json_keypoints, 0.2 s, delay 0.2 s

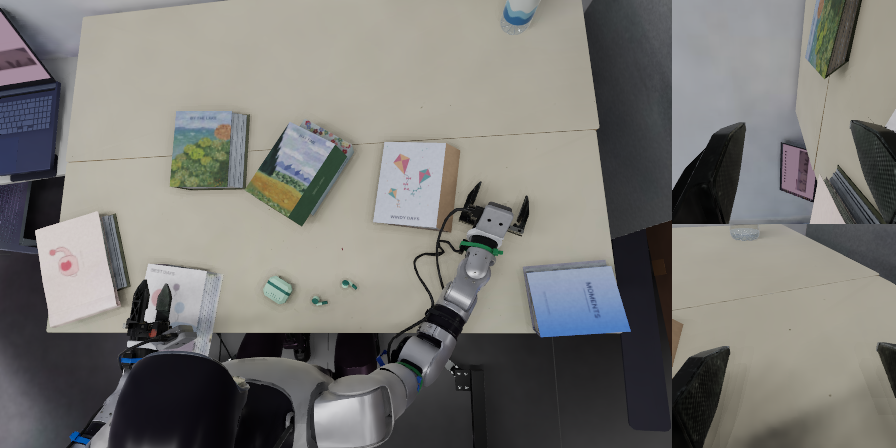R 349 -409 35, 89 -40 -21, -39 -92 5, 82. L 176 254 117, 100 -7 -6, -7 -5 -100, 58. Camera 134 -206 870, 19 14 -97, -1 -99 -15
{"right": {"points": [241.4, -361.1, 60.4, 368.6, -361.9, 32.2, 328.6, -455.2, 37.7]}, "left": {"points": [56.4, 261.9, 124.2, 173.3, 251.9, 77.5, 178.5, 255.8, 155.7]}}

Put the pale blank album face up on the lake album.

{"right": {"points": [241.3, -361.1, 60.4, 368.6, -361.9, 32.1, 328.5, -455.3, 37.6]}, "left": {"points": [3.3, 285.2, 119.2, 120.9, 274.8, 74.6, 124.7, 277.3, 152.6]}}
